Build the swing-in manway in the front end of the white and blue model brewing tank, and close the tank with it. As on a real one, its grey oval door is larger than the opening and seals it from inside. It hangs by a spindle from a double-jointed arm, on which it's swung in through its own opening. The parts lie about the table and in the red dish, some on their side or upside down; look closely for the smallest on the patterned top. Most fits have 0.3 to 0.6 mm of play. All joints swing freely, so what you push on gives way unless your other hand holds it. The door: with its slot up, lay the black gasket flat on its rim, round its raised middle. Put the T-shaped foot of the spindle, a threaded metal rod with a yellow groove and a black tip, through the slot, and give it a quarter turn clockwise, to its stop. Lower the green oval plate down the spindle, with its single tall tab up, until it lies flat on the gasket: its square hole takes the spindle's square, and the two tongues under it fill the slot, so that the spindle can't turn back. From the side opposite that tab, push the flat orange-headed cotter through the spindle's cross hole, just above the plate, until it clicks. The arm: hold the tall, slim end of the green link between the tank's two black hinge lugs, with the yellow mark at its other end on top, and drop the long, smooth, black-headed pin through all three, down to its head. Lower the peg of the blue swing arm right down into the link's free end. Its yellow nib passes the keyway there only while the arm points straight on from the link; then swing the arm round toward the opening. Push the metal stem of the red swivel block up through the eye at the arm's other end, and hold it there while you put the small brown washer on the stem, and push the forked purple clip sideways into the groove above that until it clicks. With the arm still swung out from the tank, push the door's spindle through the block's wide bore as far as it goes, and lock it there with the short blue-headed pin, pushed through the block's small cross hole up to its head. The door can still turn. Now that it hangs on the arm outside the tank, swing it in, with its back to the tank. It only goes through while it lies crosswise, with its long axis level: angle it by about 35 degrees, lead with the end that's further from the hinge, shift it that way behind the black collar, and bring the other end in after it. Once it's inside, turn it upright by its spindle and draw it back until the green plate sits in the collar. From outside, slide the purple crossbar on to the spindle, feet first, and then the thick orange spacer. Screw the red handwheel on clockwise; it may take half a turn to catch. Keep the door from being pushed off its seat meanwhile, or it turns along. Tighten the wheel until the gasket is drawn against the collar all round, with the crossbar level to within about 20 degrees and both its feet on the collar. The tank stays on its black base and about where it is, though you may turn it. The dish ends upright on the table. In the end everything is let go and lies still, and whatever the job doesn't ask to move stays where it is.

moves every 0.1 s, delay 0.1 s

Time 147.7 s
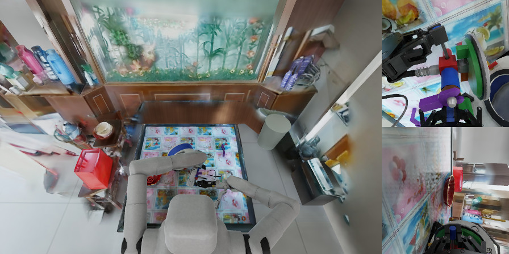C551 R506786359405528512472404502010e614722306 L515777386510596527407500537011e440692338

R499500499500506500491
R500500501500503500491
R501500503
R502500506
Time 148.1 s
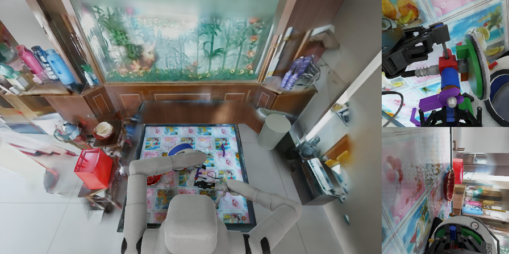C551 R505786359406528518472404504010e616722304 L515777386510596527407500537011e440692338

R501500507
R501500507
R502500507
R502500507
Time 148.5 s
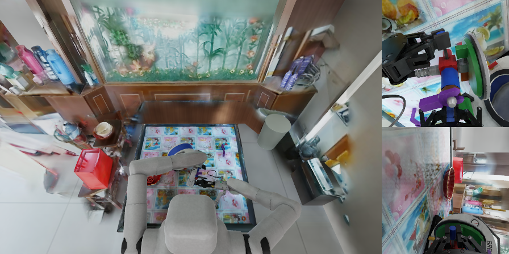C551 R506785361406528518472404504010e615722305 L515777386510596527407500537011e440692338

R501500507
R501500507
R502500508
R501500507
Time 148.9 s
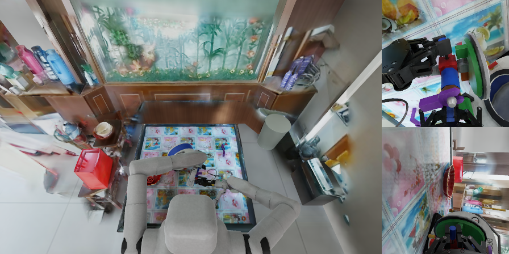C551 R506785364406528518472404504010e615722306 L515777386510596527407500537011e440692338

R501500507
R501500507
R501501507
R501501505
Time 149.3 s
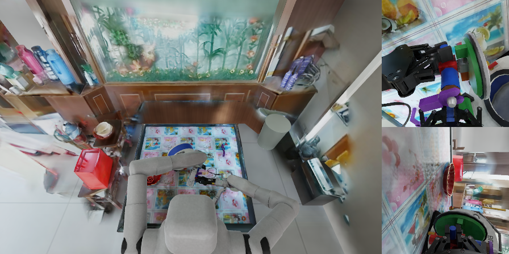C551 R507785366406528518473404504010e614722307 L515777386510596527407500537011e440692338

R500500500
R500500500500500500491
hold
hold
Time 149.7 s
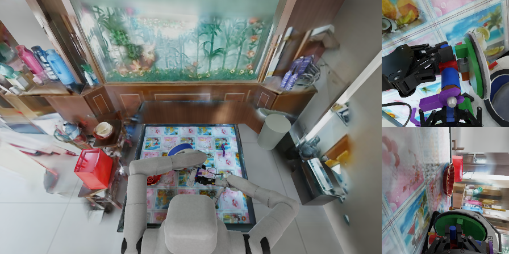C551 R507785366406528518473404504010e614722307 L515777386510596527407500536011e440692338

hold
hold
L500499500500500500517
L500497500500500500517
L500498500500500501514
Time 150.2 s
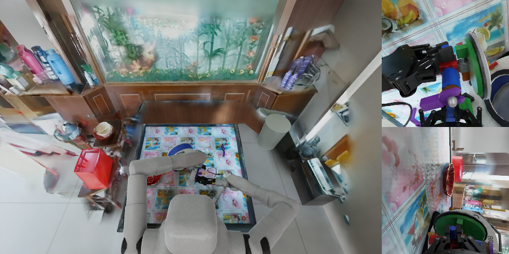C551 R507785366405527517473404504010e614722307 L516777385511596526407500537018e440691338

L498499501
L497492499
L495484498
L495479498
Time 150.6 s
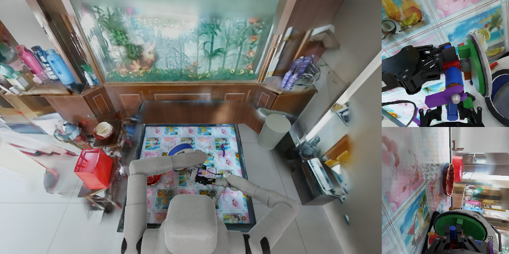C551 R507785366405527517473404504010e614722307 L516775384510596526407500537027e440690338

L495479498
R496500504500508500491 L483474498499497501540
R491500507500516500491 L470468498496493501540
R488500502499517501491 L456464501494489502532
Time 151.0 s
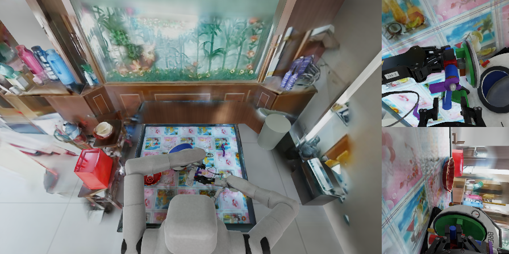C551 R506785369407528526473404506010e614723306 L512766381509597523406501534048e436684336

R488501501499517501491 L449465500493488502513e477468483
R488501502499518500491 L442485501492486502500e473476483
R488501503499518500491 L435503501492485502500
R486500501499517501491 L437522498491485501500
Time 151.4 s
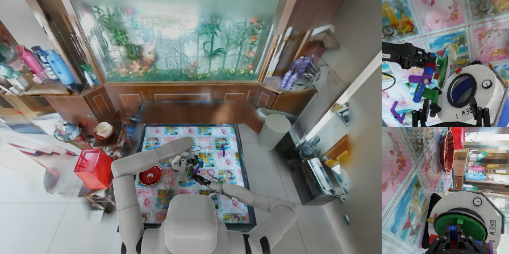C551 R502785373418528550475404512010e614726304 L493756380505599512402503517069e426676331

R485500502499517501491 L441531497491486500500
R485501502499517501491 L442536495491486500500e476507491
R485501502499517502491e480528500 L442536494491486500500e479506491
R487501502498514502491e481526499 L440534496491486501500
